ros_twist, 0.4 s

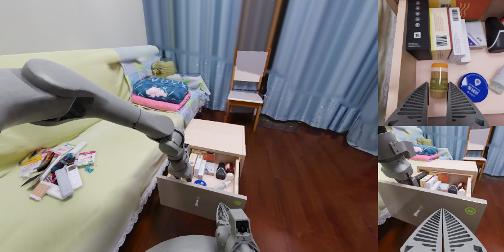R 380 -99 330, 91 4 -42, 5 -100 0, 0. L 558 47 264, 29 -10 -95, -32 -95 0, 45. Base. Camera 33 26 887, 87 0 -50, 0 -100 0

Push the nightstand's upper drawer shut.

right_twist: {linear: {x: 0.012, y: 0.026, z: -0.019}, angular: {x: 0.00, y: -0.01, z: 0.00}}
right_gripper: {position: 0.000}
left_twist: {linear: {x: -0.001, y: -0.001, z: 0.059}, angular: {x: 0.00, y: 0.00, z: 0.00}}
left_gripper: {position: 0.056}
cmd_vel: {linear: {x: 0.000, y: 0.000}, angular: {z: 0.000}}
